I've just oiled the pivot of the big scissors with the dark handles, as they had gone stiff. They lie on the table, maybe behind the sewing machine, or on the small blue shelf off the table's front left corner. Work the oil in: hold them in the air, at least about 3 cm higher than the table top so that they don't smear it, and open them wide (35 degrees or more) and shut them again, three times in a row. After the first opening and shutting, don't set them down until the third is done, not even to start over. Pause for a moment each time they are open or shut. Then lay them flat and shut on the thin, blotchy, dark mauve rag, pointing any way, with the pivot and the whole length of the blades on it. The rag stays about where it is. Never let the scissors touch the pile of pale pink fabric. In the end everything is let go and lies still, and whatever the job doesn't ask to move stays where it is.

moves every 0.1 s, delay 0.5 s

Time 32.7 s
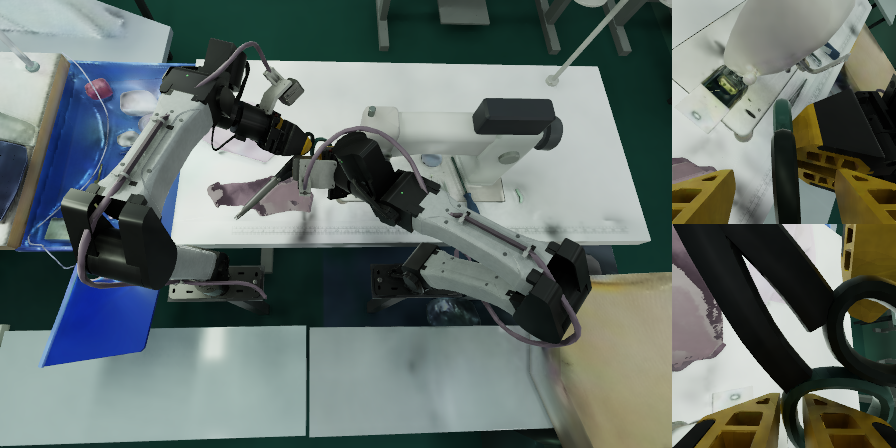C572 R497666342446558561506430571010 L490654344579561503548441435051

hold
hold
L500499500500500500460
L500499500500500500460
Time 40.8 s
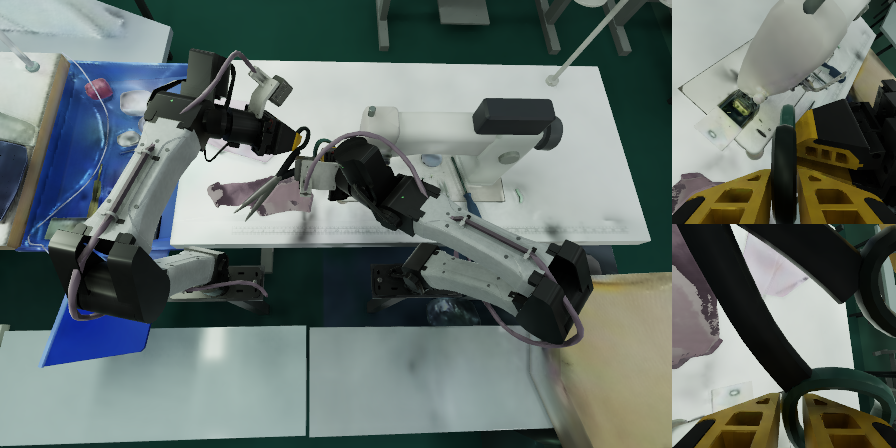C572 R499667342449557565511430570010 L488651345582554519550447432012

R496517484486509516491 L491498498499492489490
R497514486488506514491 L493499498497494491490
R497512488490504511491 L495501499495496494490
R498511490492502509491 L497503499495498495490
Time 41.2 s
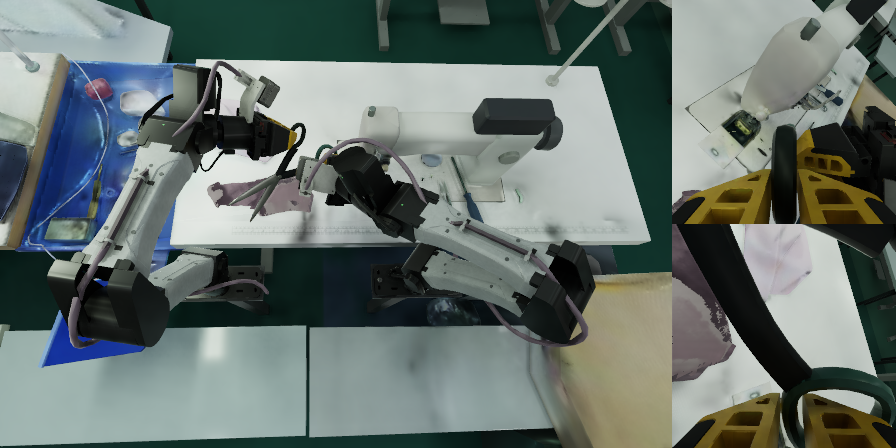C572 R499669340450556566525436573010 L486649345585544528550447432012

R498511491493502508491 L497504499495498495490
R498511491493501507491 L497504499495498496490
R498510491494501507491 L497503498495499496490
R498510491494501507491 L497503498495499496490
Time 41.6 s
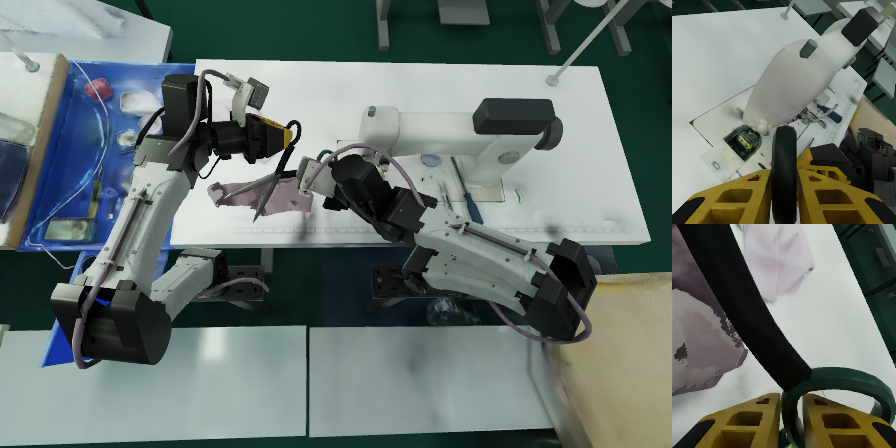C572 R499671338450556566535443574010 L484647345586537535551447432012

R498510491494501507491 L497503499495499496490
R499509492494501505491 L497503498495499496490
R499507494495500504491 L499502498495499496490
R499504496497500502491 L499501499497499496490
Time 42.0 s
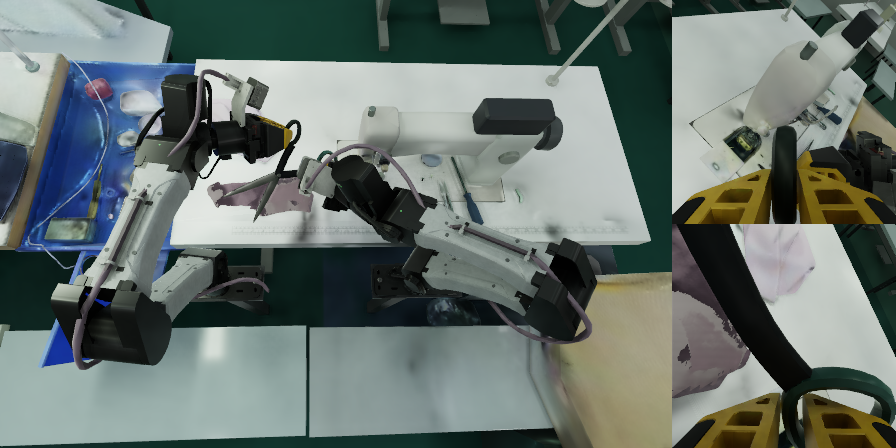C572 R499671338450556566536444575010 L484647345586537535551447432012

R500502498 L499499499498500497490
hold
hold
hold
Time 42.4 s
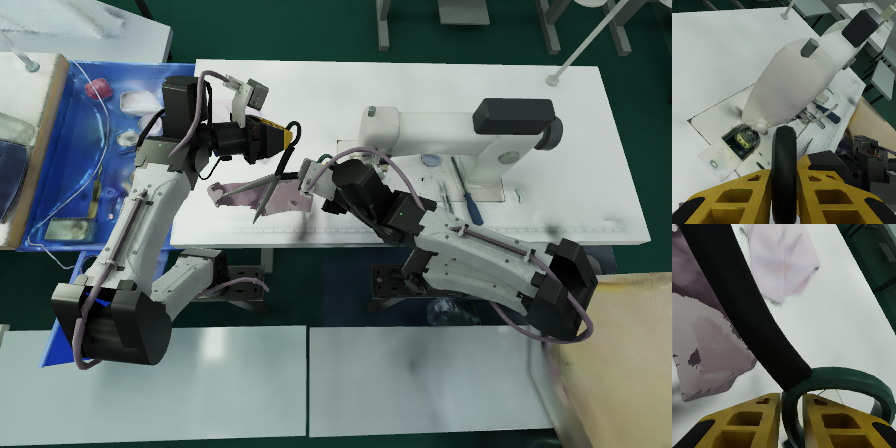C572 R498673336448556565540449576010 L484648345586537535550445434012

hold
hold
hold
hold
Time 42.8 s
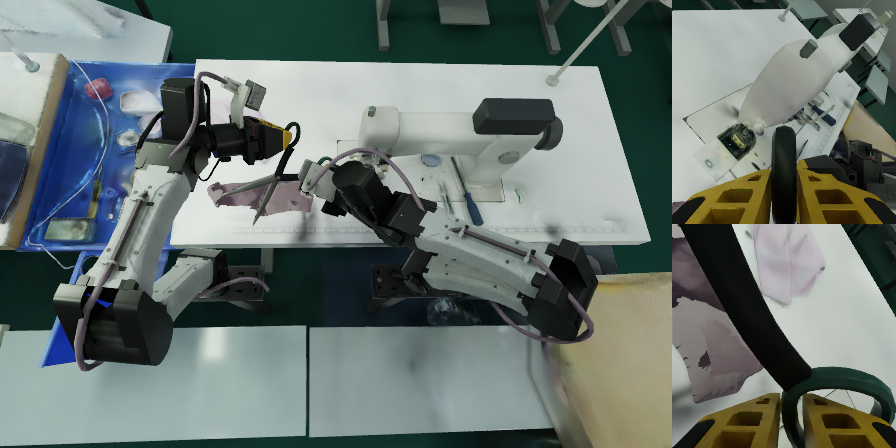C572 R498673335447556564541452577010 L484648344587535535549442435012

hold
hold
hold
R501501501
R501501501
R501501501
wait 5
R502497504503497496491 L504501501498503504490
R502494507505494493491 L507504501495506507490
R502489513509491488491 L510505503494509511490
R502483516512489486491 L512503503495512513490
R502483515511492488491 L510497504500510510490
R502484515510493489491 L509497504502509509490
R502485514509494489491 L508498503501508509490
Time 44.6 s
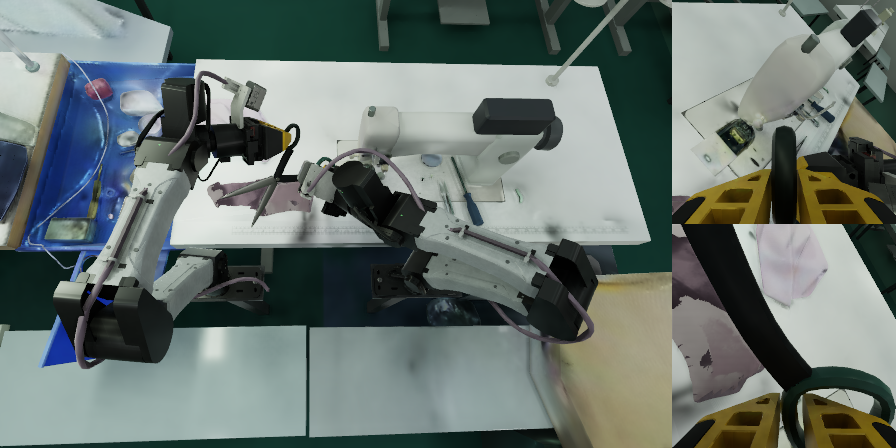C572 R497673335446556562538450578010 L484649344587538531549440437012

R501486513508494489491 L508499503501508509490
R502487513508495490491 L507499504502508508490
R501488512507495491491 L506499504502507507490
R501488512506496491491 L506500504502508507490
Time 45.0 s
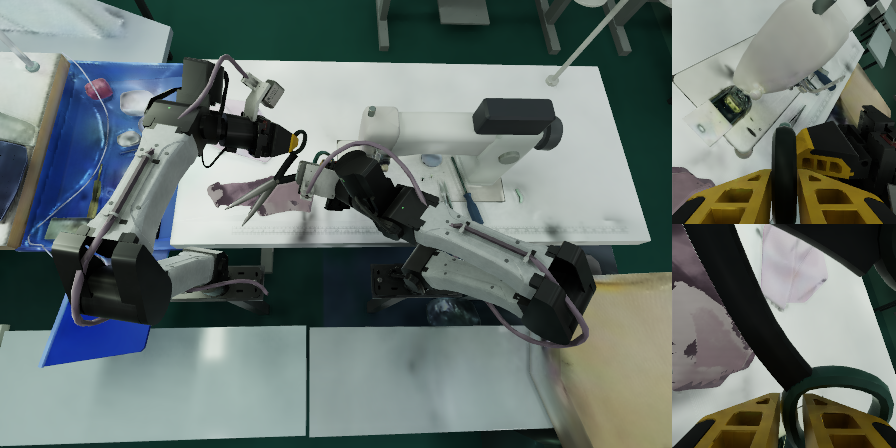C572 R497671337445557561523440577010 L487653344584551516550438440012

R501489511506496491491 L506500503501507508490
R502491510504498494491 L505499504503506506490
R501493507504497494491 L504500502505505505490
R500495505504497494491 L502502500505504504490
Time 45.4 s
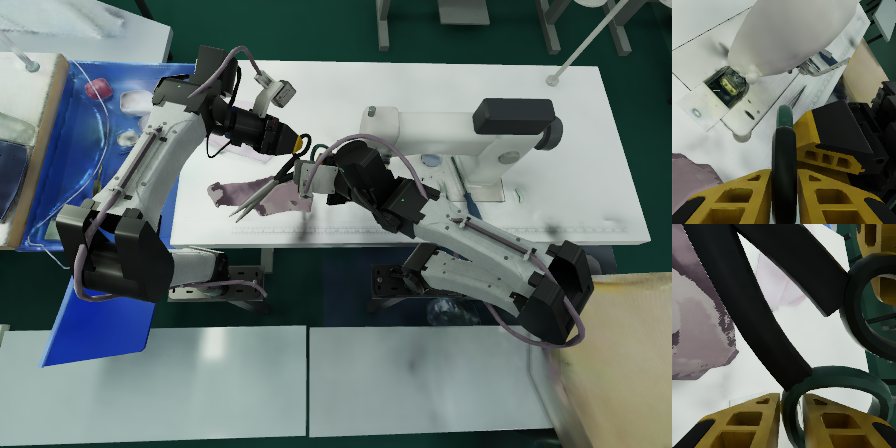C572 R497668339445557561511433573010 L489654343581559506550438439012

R500495504504497495491 L502502500505504504490
R500495504503497495491 L502502499504504504490
R500495504503497495491 L502502499504504504490
R499495504503497496491 L502502499504503503490
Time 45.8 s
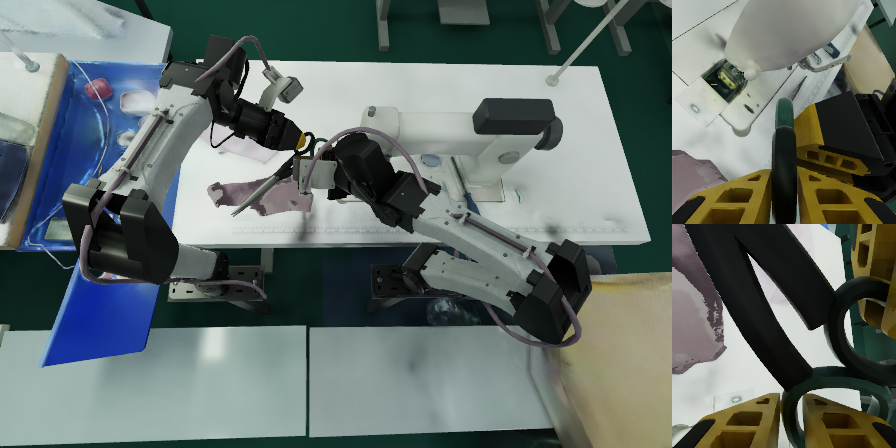C572 R497666341446557561507430571010 L490654344578562501550438439012

R499496503503498497491 L502502499504503503490
R499496503502498497491 L502502498504503503490
R499496503502498497491 L502502498504503503490
R499496503502498497491 L502502498503503503490
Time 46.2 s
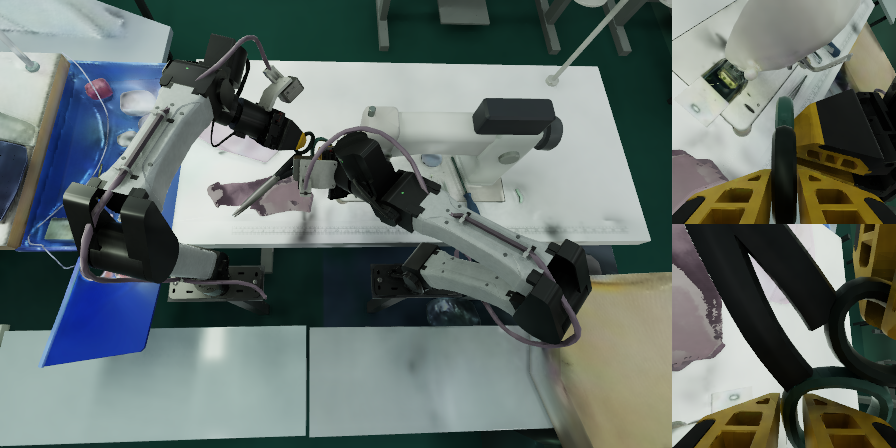C572 R497666342446558561505430571010 L490654344578562501550439439012

R499496503502498498491 L502502498503503503490
R499496503502498498491 L502502498504503503490
R500499500499501501491 L500499499506500499490
R501503498497504505491 L497496500509497496490
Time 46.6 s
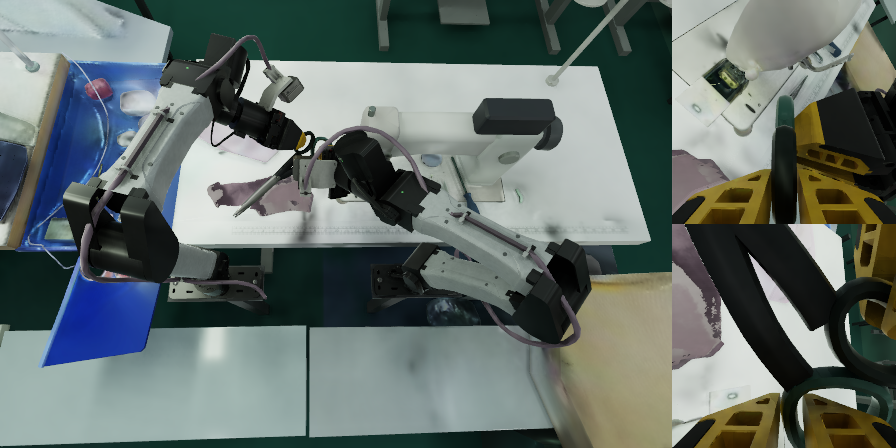C572 R497666342446558561504429571010 L490654345578563501550439439012

R502508493493509510491 L493492499512493491490
R502514489488513516491 L489488500513490488490
R501513488487512516491 L491489498510492490490
R500514487486512517491 L492491498508493490490
R500515487486512516491 L493493499507493491490
R499515487486511516491 L493493498507493491490
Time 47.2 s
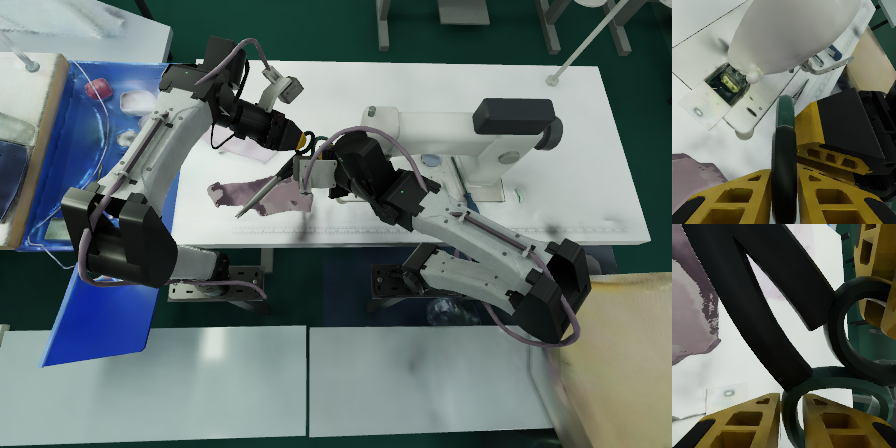C572 R498666342448558562503428569010 L490654345579561505550440437012

R498513488487510515491 L493493498506494492490
R498513488487509515491 L493494498506494492490
R498513487488509514491 L493495498506494492490
R497513487488509514491 L493495497506494492490
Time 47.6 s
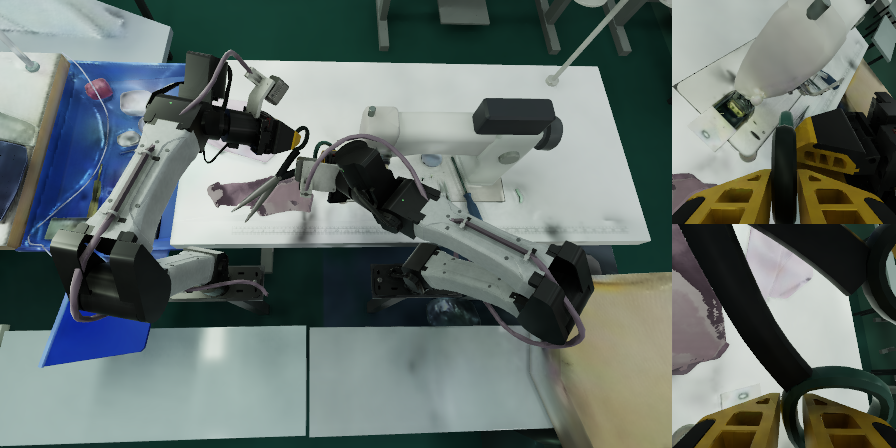C572 R499668340448556564516432572010 L487651345584551519550442436012

R497510489490507512491 L495497497504496495490
R497508491491504510491 L497498498502498497490
R498507492493503508491 L498500498
R498507493494502507491 L499501498
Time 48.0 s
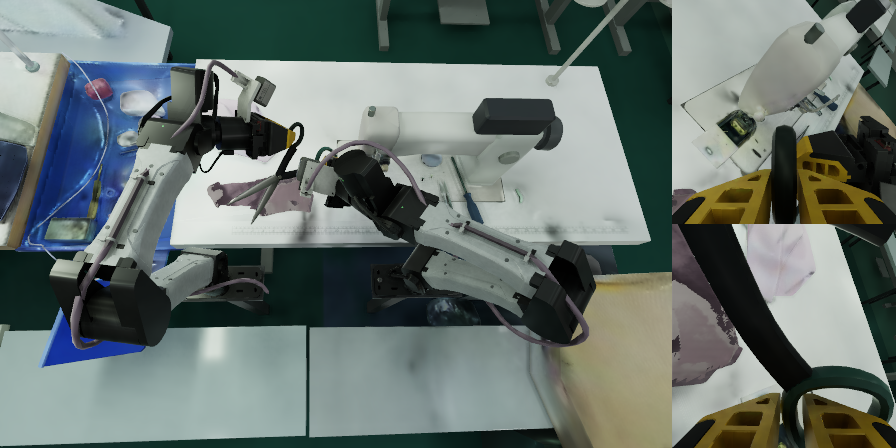C572 R499670339449556565528439574010 L485649345586542529550442436012

R498507493494502506491 L499501498
R498506494495501506491 L499500498
R498504495495501505491 L499500498
R498502496496500504491 L500499498
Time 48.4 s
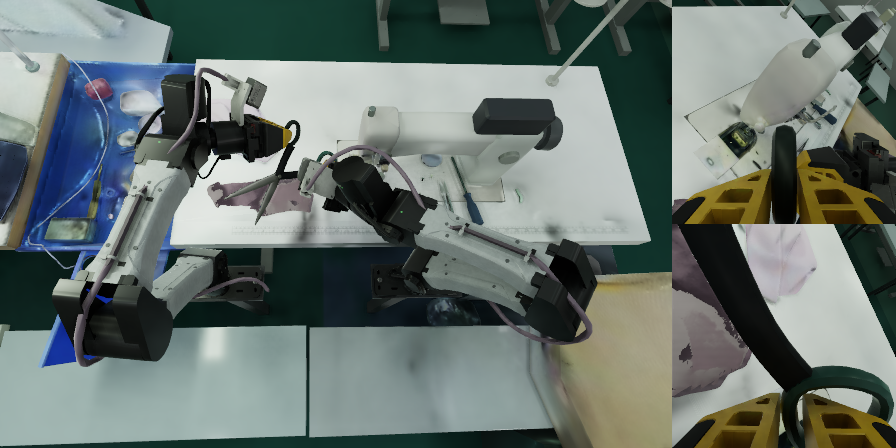C572 R499672337449555566536444575010 L484648345587537534550442436012

R498501497497500503491 L501499498
R499501498 L501499498
hold
hold
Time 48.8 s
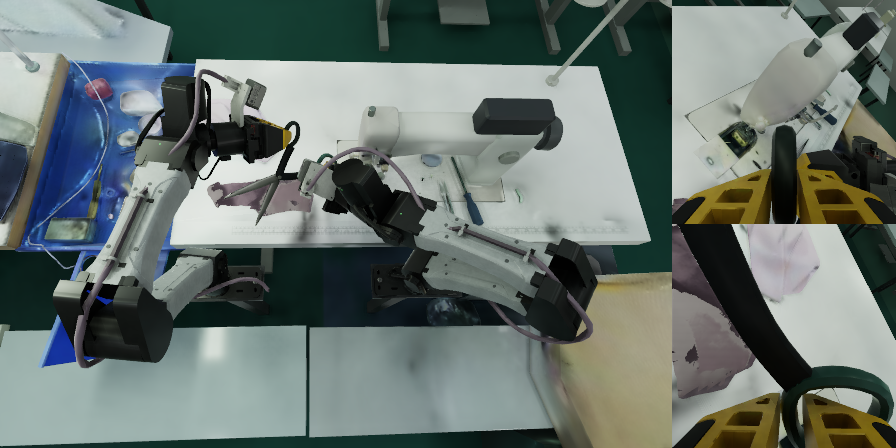C572 R499673336449556565538447576010 L484648345587536534550441436012

L501499499
hold
R500496503503497497491 L504501500499504504490
R500493506505494493491 L507504500496507507490
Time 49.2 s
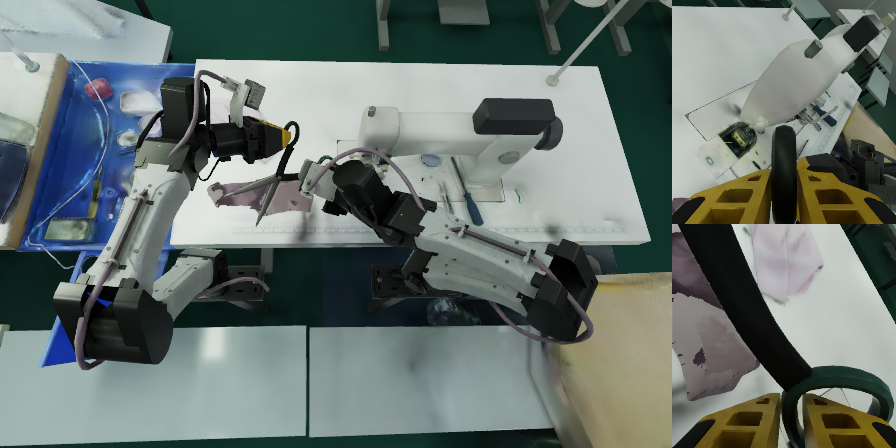C572 R498673336448556564540450577010 L483648345587536535550441437012

R501487511509490488491 L511506502493511512490
R501482517513488485491 L514504504494513514490
R501480517513491487491 L511498506499510511490
R500480516513492487491 L509497506500509509490
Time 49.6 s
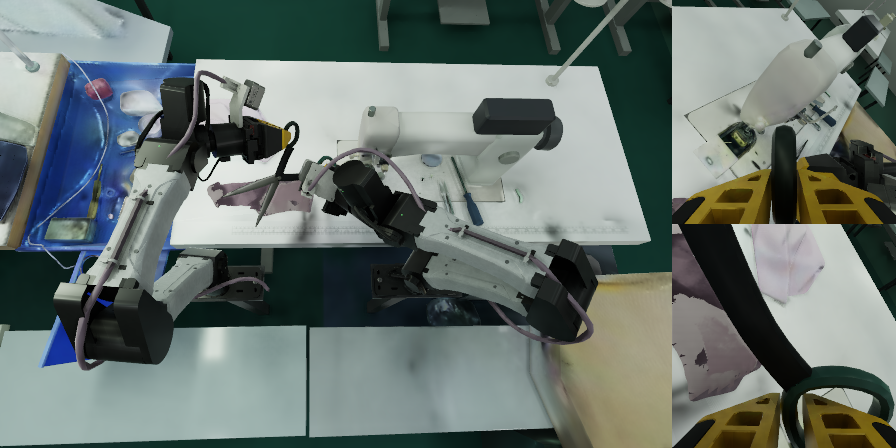C572 R498673335447556564540450577010 L483649345587536535550441437012

R500481515512492488491 L508499504499509510490
R500482515511493488491 L508500505499509510490
R501484514510493489491 L508500504500508509490
R500484514510494489491 L507500504500507508490
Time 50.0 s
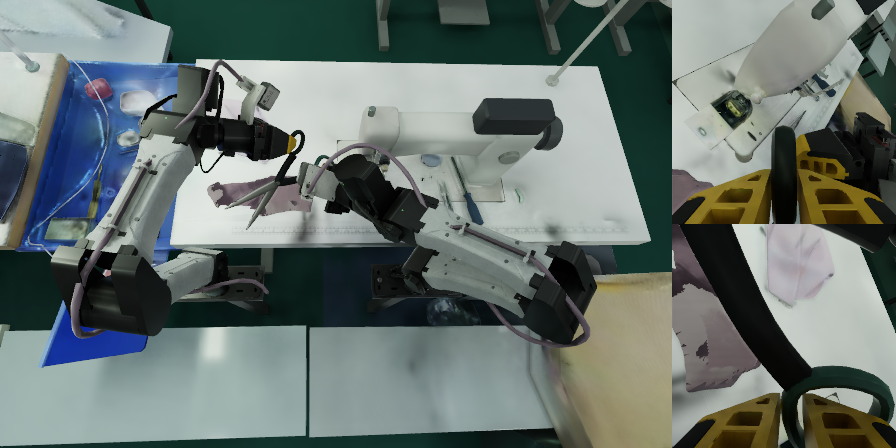C572 R498673336445558560527444579010 L486653343585549520550438439012

R500484513510494490491 L507500504500507508490
R500485513509494490491 L507501504500508509490
R500487511507496492491 L505499505501506507490
R501489510506498494491 L503498505503504505490
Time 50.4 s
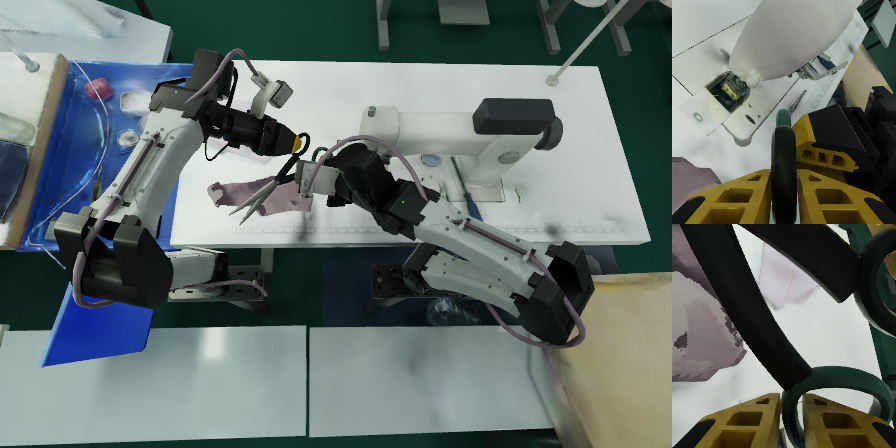C572 R497669339445558560515436575010 L488654343582557509550438439012

R500491508505498494491 L502500503503503504490
R500492507505498494491 L502501502502503504490
R500492507505498494491 L502501502502503504490
R500492507505498494491 L502501502502503504490
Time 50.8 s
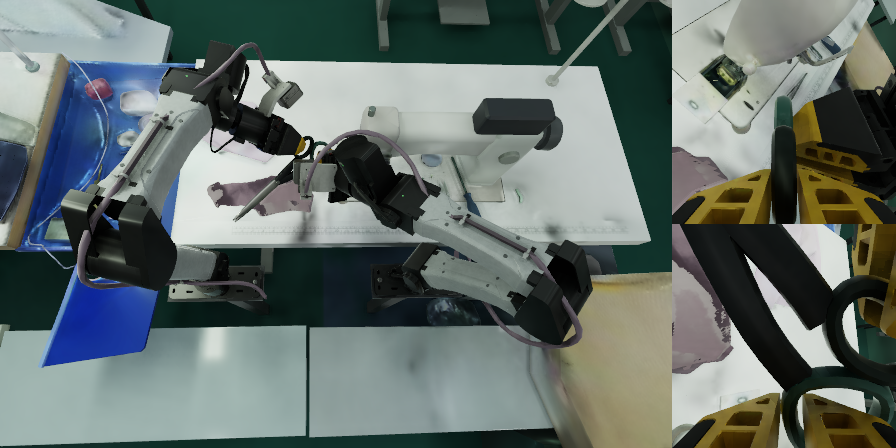C572 R497667340445558560506431572010 L490655343578562501549439438012

R500493506505498495491 L502502501502502504490
R499494506505498495491 L502502501501502504490
R499494505505498495491 L502502501501502504490
R499495504504498496491 L502503500501501503490
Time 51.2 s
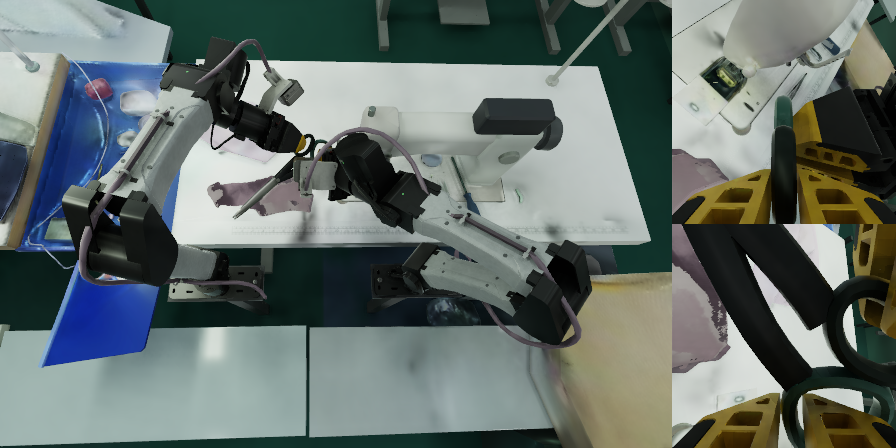C572 R497666341445558560506431572010 L490655344578562500549439438012

R499495503504498496491 L502504499500501503490
R499495503504498497491 L502504499500501503490
R499495503504498497491 L501504499500501503490
R499495503504498497491 L501504499500501503534
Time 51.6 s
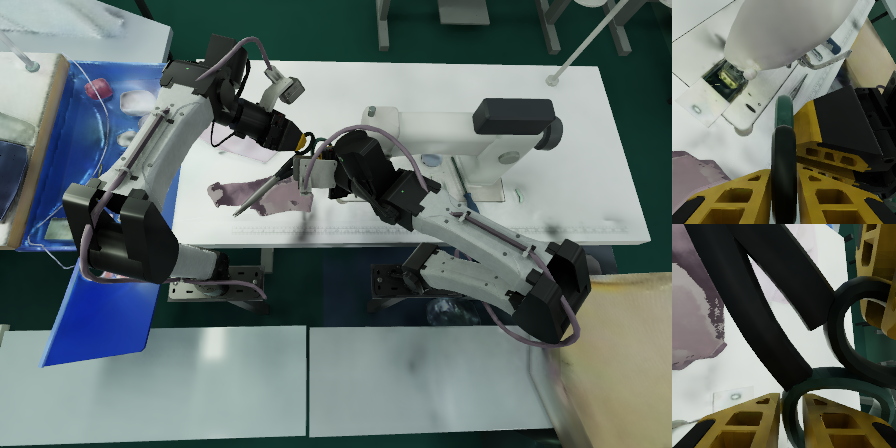C572 R497666342446559560505430572010 L490654344578563501549440436012

R499496503504498497491 L502504499500501503534
R500495504503499497491 L500503500499499503522
R505498507502503498491 L495503504499497503500
R506499507501505499491 L495503505499496503500
R507502505500505499491 L495502504499497502500
R506502505500505500491 L497501503499497501500
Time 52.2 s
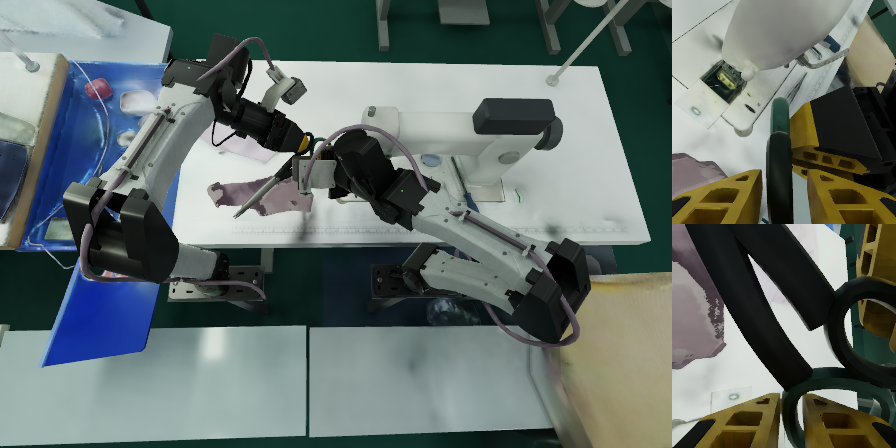C572 R497665341445559559501430571010 L491654343578563499547441434033

R505502504500504500491 L498500502
R504502502499503500491 L496497502
R503502501 L493495502
R502502500 L486489502
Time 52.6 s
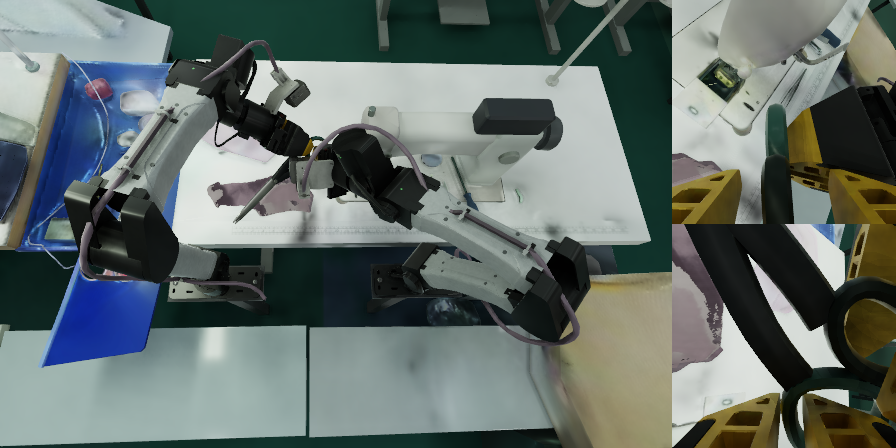C572 R495664341444558559498428569010 L491655343577564499547442434044

R501502500 L481485503
R498500499498503500491 L478481504504501501500
R495498498496504499491 L476479505505501501500
R489494495492509499491 L475483507507499503500
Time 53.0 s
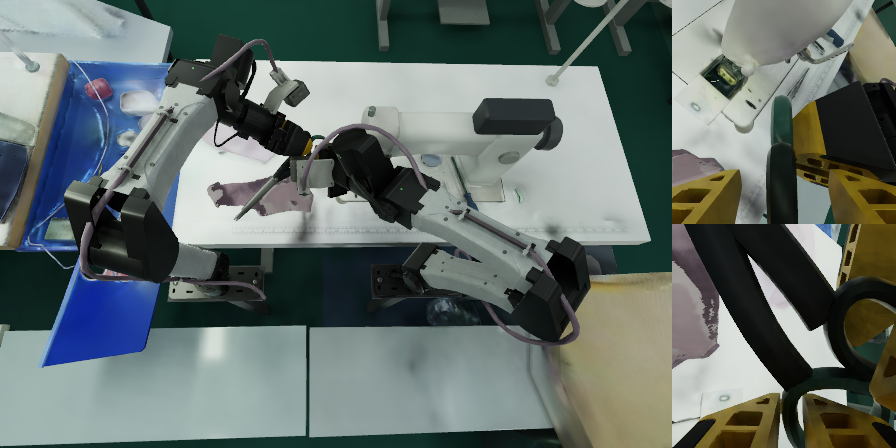C572 R496664342445558560499427569010 L491655343576565499549442435044

R480488492490512500491 L474488510507496506500
R478489492488515501491 L476493509506495508500
R481493493487519501491 L476495509505494510500
R487502493486520500491 L477497508505493510500
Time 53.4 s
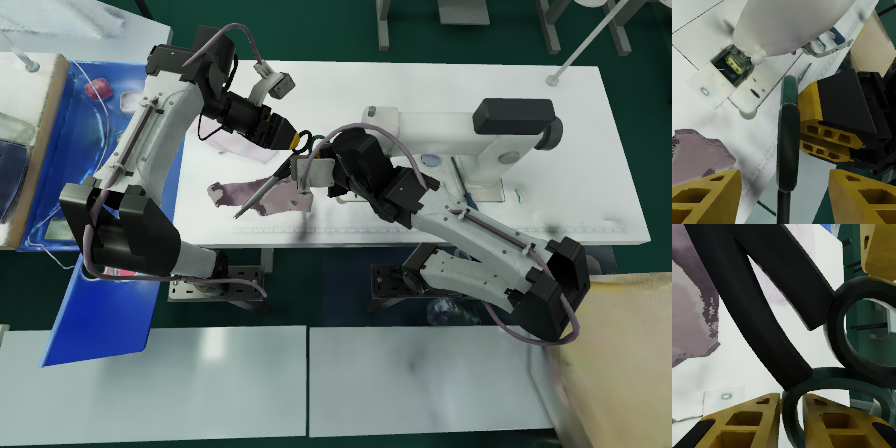C572 R497665342447560560500429570010 L484650343574567499553440439044

R489507493486520501491 L476497507504492510500
R493513494486520500491 L476497506503491510500
R495516494485519500491 L476494505504490510500
R498519494485518500491 L476493504504489510500
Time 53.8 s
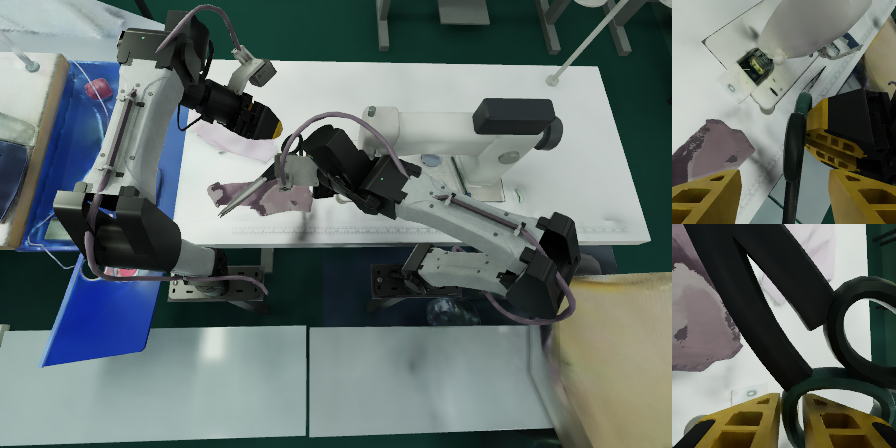C572 R492664339457570557504439579010 L476646346570571506559446440044

R499521493484517500491 L476492503504489510500
R502523492483516500491 L476491503504489510500
R503525491482516500491 L475491502504489510500
R505525491481516499491 L475491501504488509500
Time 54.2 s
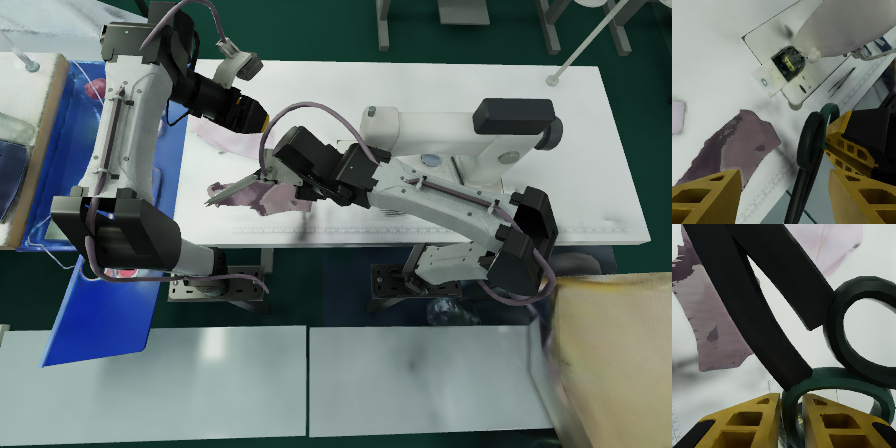C572 R490668336471581551518452586010 L469645349562577514569454444044

R506525491481516499491 L475490500504488509500
R507525490481516500491 L475489500504488509500
R507524489481515500491 L475489500504488509500
R508526487481516499491 L474489499504488509500
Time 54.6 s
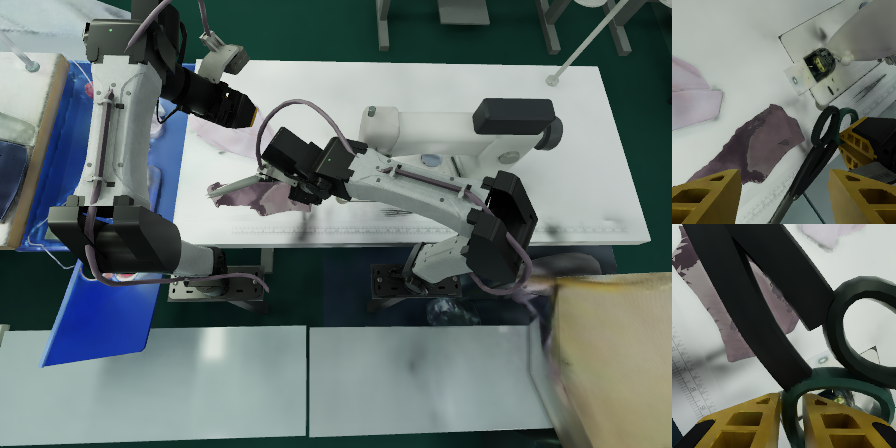C572 R491676334483590541532466588010 L462644352552582522579463451044

R508529485481515498491 L474489498504488509500
R507530486484513499491 L478489497503489508500
R506529487487509499491 L482490497503491507500
R507528487489506498491 L486492497503493505500
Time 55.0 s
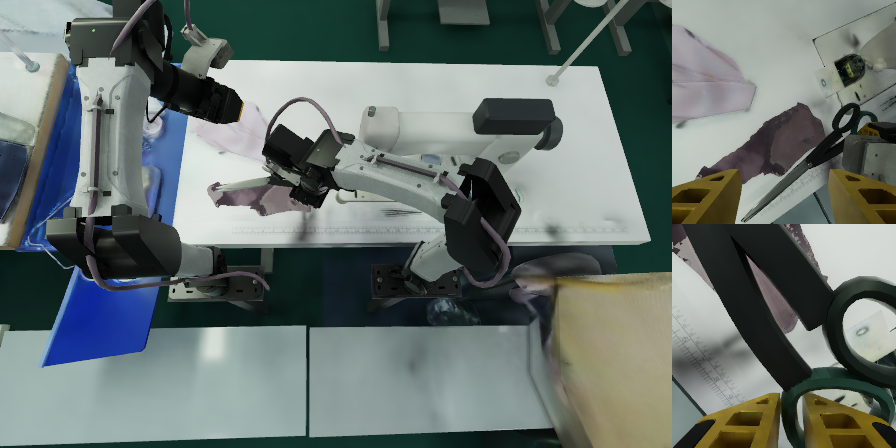C572 R494684332492596526547481586010 L455642353542586530587472460044

R508527487490504497491 L488493497503494504500
R509525487491503497491 L490493496503495504500
R508520489493502498491 L493493497503496503500
R508518489494501498491 L494493497503497503500
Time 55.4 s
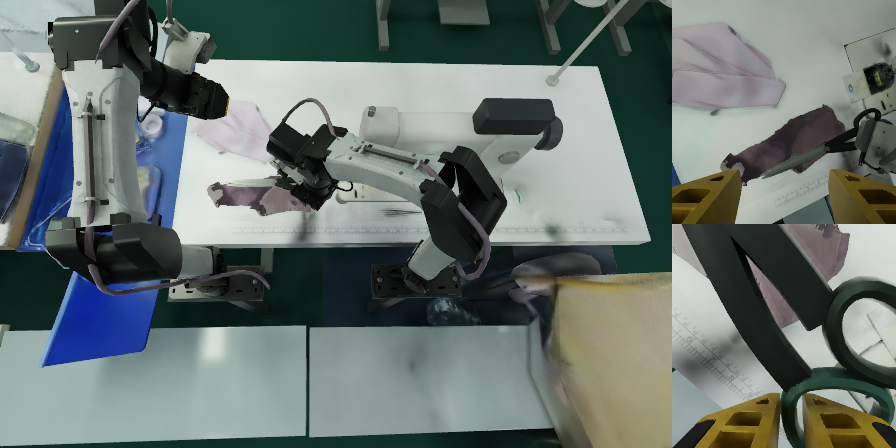C572 R496691331496599512561493579010 L448640354531588536593479469044

R507518490495500498491 L494493497503497502500
R508519490495499498491 L494493497503497502500
R509520490495498497491 L494493497503497502500
R509519490496498497491 L495493497503498502500
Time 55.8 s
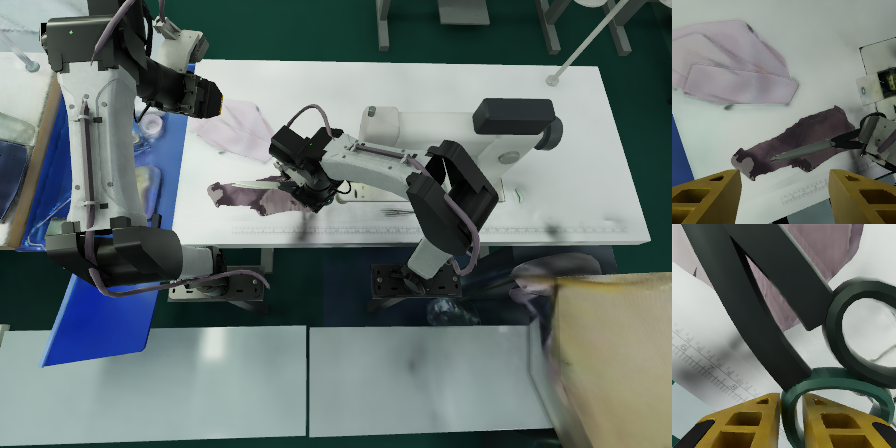C572 R497696330497600507566497575010 L446639354527589537595483474044

R508516490496498497491 L495493497503498502500
R508513490496498497491 L496494497503499502500
R508511490496498497491 L497494497502499502500
R508511491496498497491 L497494497
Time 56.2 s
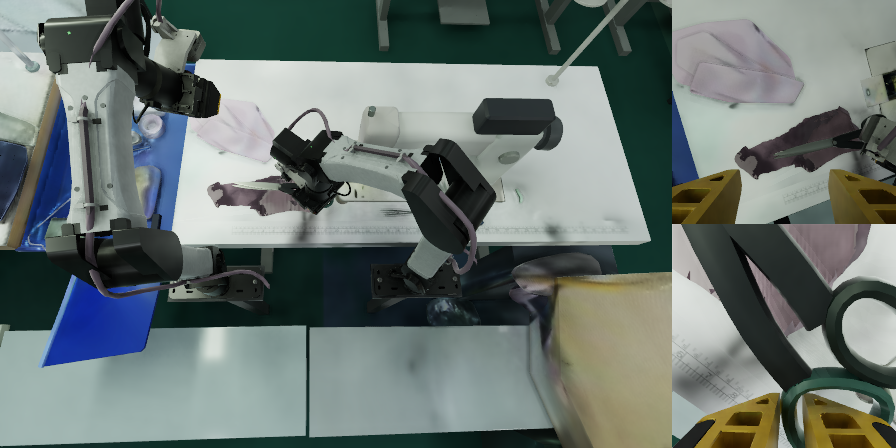C572 R497699329497600506567498574010 L444639354525589538596484476044

R508511491496498498491 L498494497
R506509492497498498491 L498496497
R503505495 L499498498
R500502498
